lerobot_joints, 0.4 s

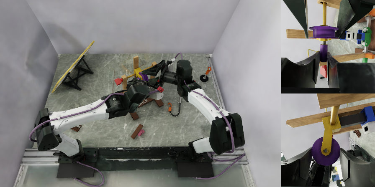R joints 18 80 55 10 -45 87, 318 -47 291, 42 89 -18, -19 -11 -98, 60. L joints -66 87 76 -19 -44 48, 288 -3 295, 89 -29 -35, -42 -23 -88, 16. Camera -180 -11 963, 51 -2 -86, -1 -100 1
{"right_j1.pos": 18.2, "right_j2.pos": 80.3, "right_j3.pos": 55.1, "right_j4.pos": 10.0, "right_j5.pos": -45.4, "right_j6.pos": 86.5, "right_grip.pos": 69, "left_j1.pos": -66.3, "left_j2.pos": 86.6, "left_j3.pos": 76.0, "left_j4.pos": -19.0, "left_j5.pos": -43.9, "left_j6.pos": 48.4, "left_grip.pos": 18}

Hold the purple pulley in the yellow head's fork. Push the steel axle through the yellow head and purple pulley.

{"right_j1.pos": 18.0, "right_j2.pos": 80.3, "right_j3.pos": 55.1, "right_j4.pos": 10.0, "right_j5.pos": -45.7, "right_j6.pos": 86.5, "right_grip.pos": 22, "left_j1.pos": -66.5, "left_j2.pos": 88.7, "left_j3.pos": 77.6, "left_j4.pos": -17.0, "left_j5.pos": -43.6, "left_j6.pos": 48.4, "left_grip.pos": 0}
